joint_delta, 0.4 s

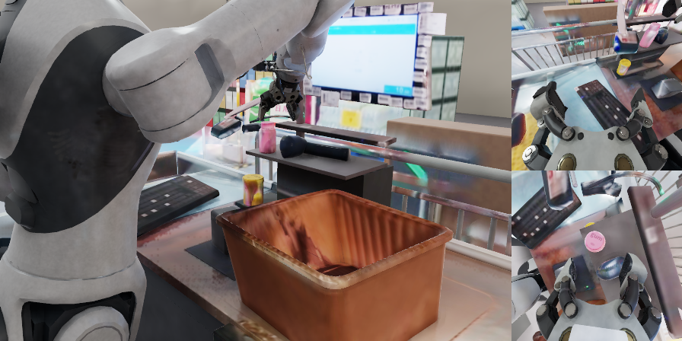R joints -141 80 143 -71 33 -20 38, 534 64 305, 24 56 -79, 92 -39 1, 84. L joints 96 -74 -147 -118 14 -49 -70, 357 438 281, 89 -38 -25, -39 -92 4, 121. Camera -317 -750 483, 66 70 -27, 72 -69 -1

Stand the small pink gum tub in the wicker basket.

R469530498519489515479500
